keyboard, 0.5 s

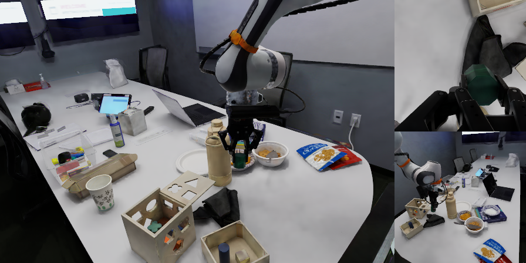R 92 415 642, -8 98 -20, -99 -11 -11, 37. Camera 613, -4 43 90, 100 10 0

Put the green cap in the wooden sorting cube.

> a64 r1 s35 k2 q1 l1 x37
